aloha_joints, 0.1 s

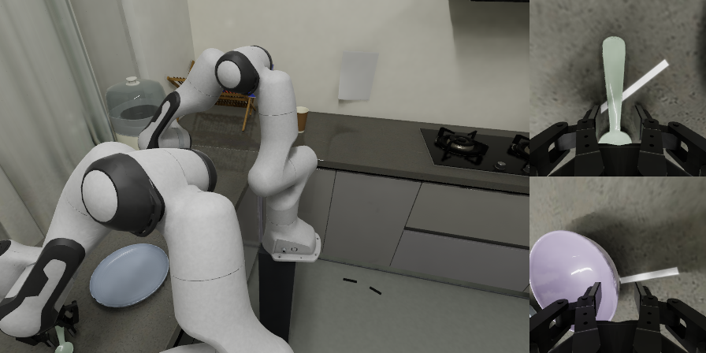R joints -37 11 28 -138 28 146 -60, 502 -327 55, 9 34 -94, -30 -89 -35, 38. L joints 111 -29 -123 -132 -39 140 13, 499 212 19, -3 0 -100, -65 -76 2, 38. Camera -114 472 816, 18 -79 -58, -97 -22 0
[1.934, -0.502, -2.142, -2.310, -0.686, 2.438, 0.226, 0.45, -0.642, 0.197, 0.492, -2.406, 0.492, 2.556, -1.043, 0.45]

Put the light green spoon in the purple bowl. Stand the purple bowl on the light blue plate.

[1.934, -0.503, -2.150, -2.319, -0.712, 2.481, 0.240, 0.45, -0.637, 0.202, 0.501, -2.414, 0.503, 2.602, -1.048, 0.45]
